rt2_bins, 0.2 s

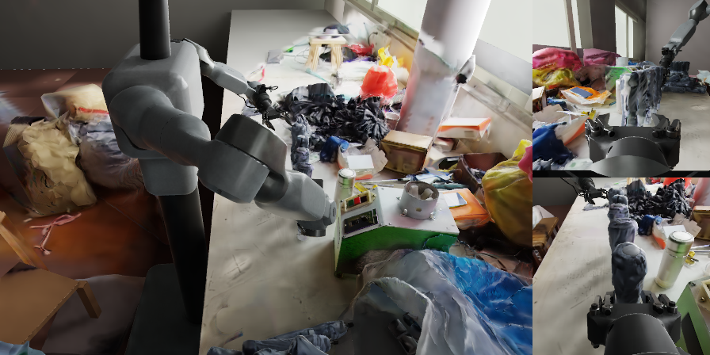R 405 -68 140, 9 78 -62, 99 -11 0, 50. L 372 397 178, 40 -90 -16, -91 -41 0, 83. Camera 227 -899 864, 5 81 -59, 100 -5 1

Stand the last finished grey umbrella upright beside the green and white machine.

0 129 130 133 130 127 128 236 128 128 128 128 128 128 16
